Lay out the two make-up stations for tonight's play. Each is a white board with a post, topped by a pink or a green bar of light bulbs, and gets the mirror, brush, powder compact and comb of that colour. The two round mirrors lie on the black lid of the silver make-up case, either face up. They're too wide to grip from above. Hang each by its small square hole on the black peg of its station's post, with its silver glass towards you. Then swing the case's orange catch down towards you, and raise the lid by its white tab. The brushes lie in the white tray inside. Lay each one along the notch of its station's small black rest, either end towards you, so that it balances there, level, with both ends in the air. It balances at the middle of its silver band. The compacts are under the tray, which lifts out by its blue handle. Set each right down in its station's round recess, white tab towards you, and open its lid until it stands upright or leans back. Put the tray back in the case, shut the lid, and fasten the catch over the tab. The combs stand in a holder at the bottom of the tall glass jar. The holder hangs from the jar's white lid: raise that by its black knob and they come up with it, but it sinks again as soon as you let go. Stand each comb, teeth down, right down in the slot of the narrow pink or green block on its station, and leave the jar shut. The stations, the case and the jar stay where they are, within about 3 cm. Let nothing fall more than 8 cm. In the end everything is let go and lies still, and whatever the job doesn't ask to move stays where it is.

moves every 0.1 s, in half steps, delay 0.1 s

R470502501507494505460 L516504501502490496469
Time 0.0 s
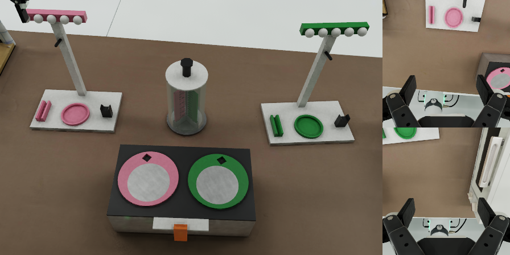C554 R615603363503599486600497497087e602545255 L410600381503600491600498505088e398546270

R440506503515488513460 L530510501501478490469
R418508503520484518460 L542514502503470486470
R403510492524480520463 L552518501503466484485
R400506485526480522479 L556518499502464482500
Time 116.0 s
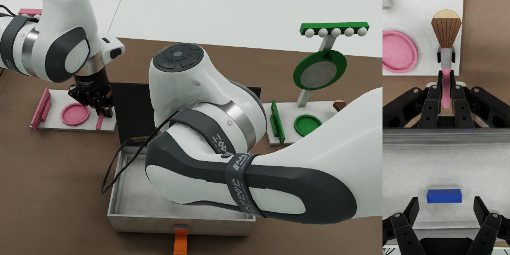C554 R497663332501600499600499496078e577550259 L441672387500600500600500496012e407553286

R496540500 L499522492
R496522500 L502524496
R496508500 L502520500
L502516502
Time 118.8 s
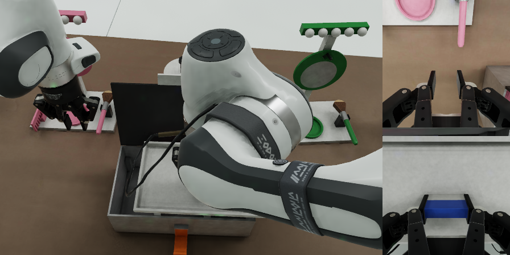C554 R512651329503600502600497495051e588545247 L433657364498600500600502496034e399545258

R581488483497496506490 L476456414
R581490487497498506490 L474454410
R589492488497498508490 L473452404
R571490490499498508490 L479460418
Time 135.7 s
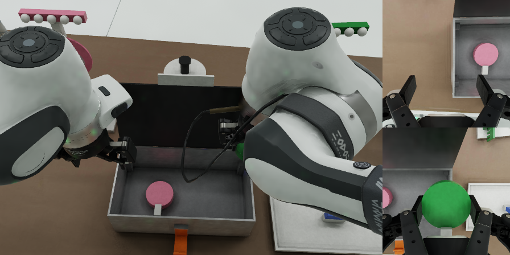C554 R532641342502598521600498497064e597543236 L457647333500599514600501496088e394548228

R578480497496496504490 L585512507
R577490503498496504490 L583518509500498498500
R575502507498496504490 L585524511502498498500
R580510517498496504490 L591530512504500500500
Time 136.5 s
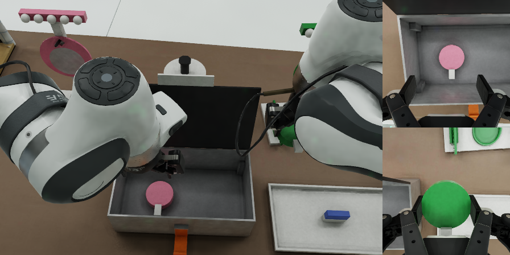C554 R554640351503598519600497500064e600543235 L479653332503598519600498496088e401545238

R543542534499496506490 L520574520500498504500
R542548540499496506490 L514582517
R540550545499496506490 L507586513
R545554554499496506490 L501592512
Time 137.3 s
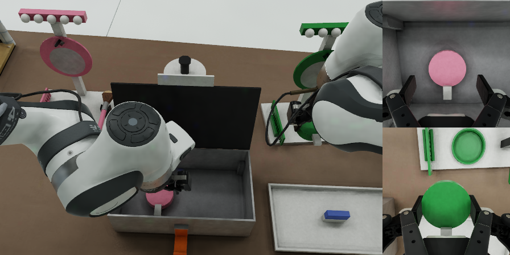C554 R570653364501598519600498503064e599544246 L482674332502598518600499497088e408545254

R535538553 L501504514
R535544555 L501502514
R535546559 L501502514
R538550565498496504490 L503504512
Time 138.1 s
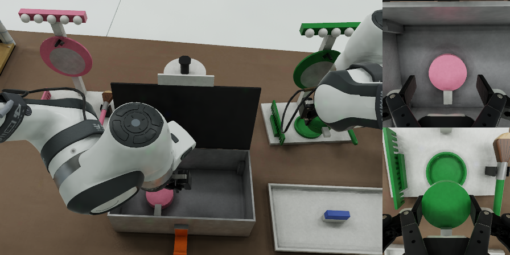C554 R582666378501598519600498505064e595548262 L482674334501598519600500497088e409545255

R497536534
R497528530
R498522526
R498518522
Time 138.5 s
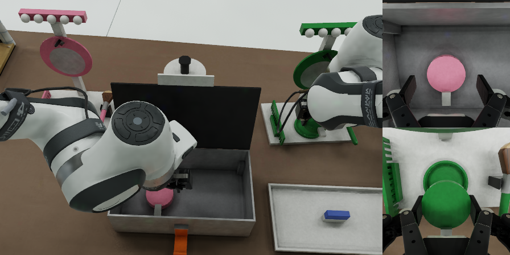C554 R582671382501598518600498505064e593550268 L482675334501598519600500497088e409545257

R498516520
R498516520503498506490
R498516520503498506490
R500514518
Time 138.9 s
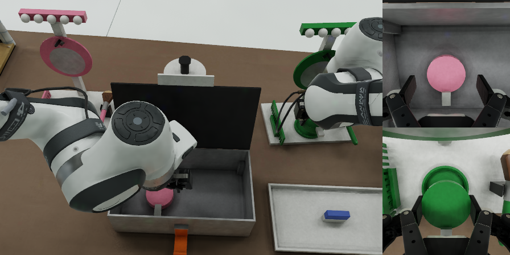C554 R582674384501598519600498505064e593552270 L482675334501598519600500497088e409545257

R497510514
R497506510
R495502508
R495500508
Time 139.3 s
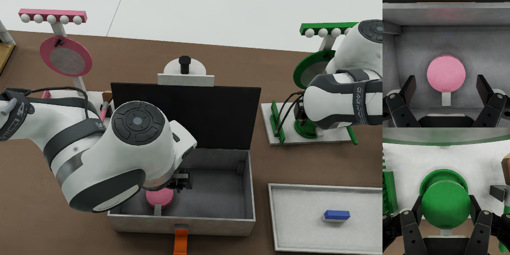C554 R583675385501598519600498505064e592553272 L482675334501598519600500497088e409545257

R495500507
R495500507
R497500506
R496502504
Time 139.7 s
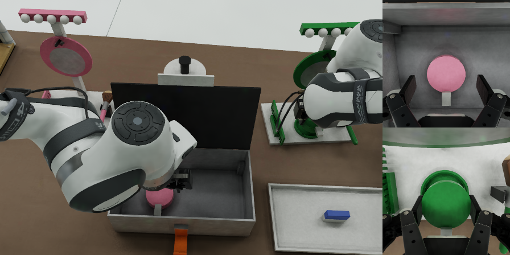C554 R582675385500598519600499505064e592553272 L482675334501598519600500497088e409545257

R496502502
hold
hold
hold
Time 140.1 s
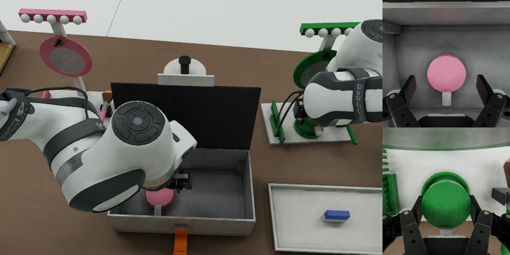C554 R582675386499598519600500506064e593553272 L482675334501598519600500497088e409545257

hold
hold
hold
hold
hold
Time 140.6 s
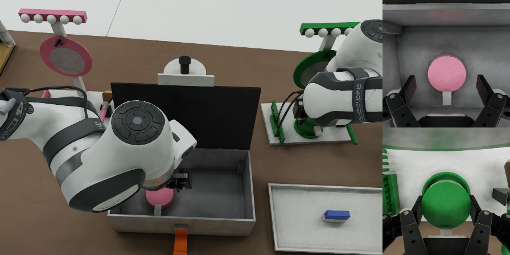C554 R582675386499598519600500506064e593553272 L482674334501598519600500497088e409545256

hold
R502502500500502500490 L500512498
R502504502500506500490 L500520500
R502504502 L500534500
R502504502 L502546502
R500510502 L508552503
R500516502 L512558503
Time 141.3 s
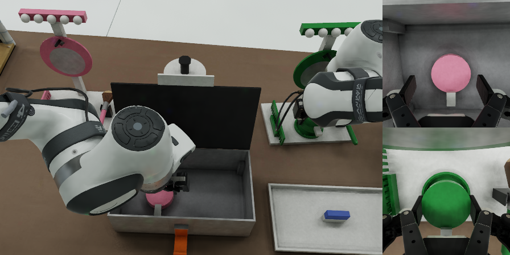C554 R582676386499598519600500505064e593553273 L480676334499598520600502495088e409545257

R500522502 L516550505497498494500
R500526502 L516538505495498494500
R500520500 L518528504497498494500
R500512500 L519520506497498494500
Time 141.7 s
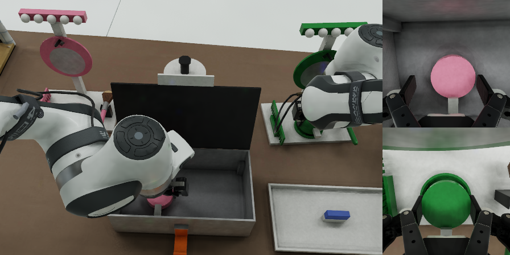C554 R582678386499598519600500505064e592554274 L480681333498598520600503495088e410546260

R500504500 L519516506499498494500
L519516506497498494500
L516516505497498494460
L512514503498498496460
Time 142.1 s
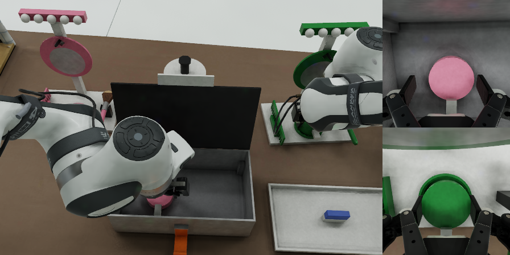C554 R582679386499598519600500504064e592554275 L480681334500598520600501496088e410546261

R500498500502502500522 L510508503498498498460
R500498498502500500522 L506502503498500500460
R499474494500500500522 L502462500498500500460
R499450488500500500517 L500424498500500500460
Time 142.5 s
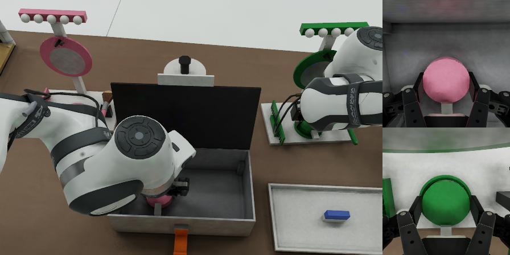C554 R582679387499598520600500504076e592554275 L482683334501598519600499497065e411546263

R501442486 L498394496500500502460
R502444480 L492372495
R504454476 L489374487
R504470476 L486372483
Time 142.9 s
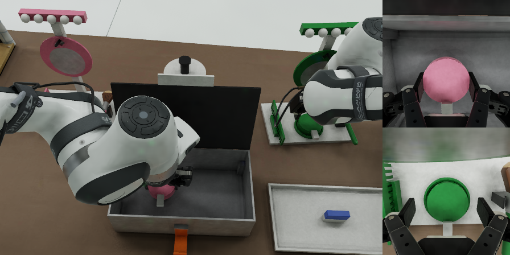C554 R581673388498598522600502503086e593553272 L484674337500598518600500498064e410546259

R506484475 L484376479
R506492477496498496500 L484406479
R507490447492500497492 L488426479498504496490
R509484417490500497492 L490444477496504496490
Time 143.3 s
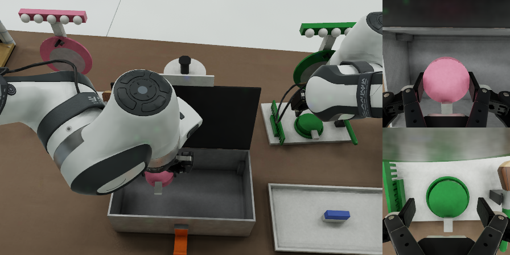C554 R581671387497598522600502503086e593552270 L483660337499598521600502498064e407545249

R509480395488502497492 L492452477496504496490
R509474377488502497500 L492460477496506496490
R510470367490500495500 L494464476496506496490
R512470366490500495500 L494470474496506496490
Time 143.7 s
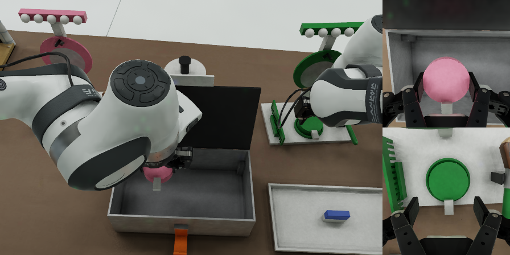C554 R581670379497598517600503501078e595549265 L483657338499598521600502498064e406545247

R512474366490500495500 L462470475496504496490
R513476370490500497500 L434468478496504496490
R513478372490500497500 L406466480497504494490
R511482397492500495500 L414468475497504494490
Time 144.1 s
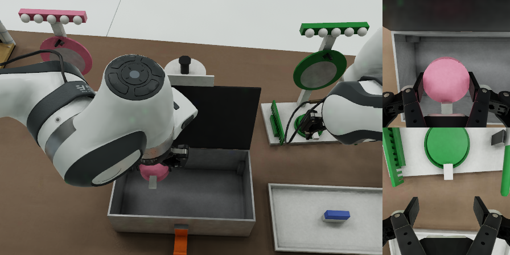C554 R582666364497599513600503499078e598545254 L479656339498598520600502498064e405545246

R511482397492500495500 L409468472499504494490
R511482395492500495500 L407468468499504494490
R510482387492500495500 L401470469499506494490
R509484401493498495500 L419472469499506494490
